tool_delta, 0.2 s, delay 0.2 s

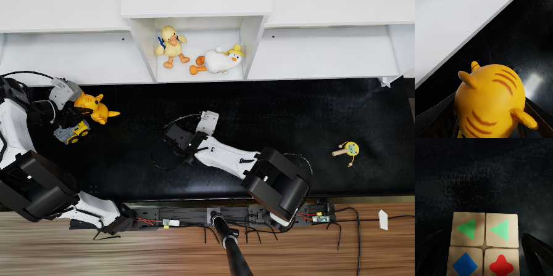R 9 845 237, 20 81 55, 95 -1 -33, 84. L -365 725 288, 54 72 44, 66 -4 -75, 54. Camera 870, 1 97 25, 100 -2 0

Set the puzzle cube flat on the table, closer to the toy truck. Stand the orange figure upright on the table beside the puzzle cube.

R502520436498495502501 L511498493502503503460
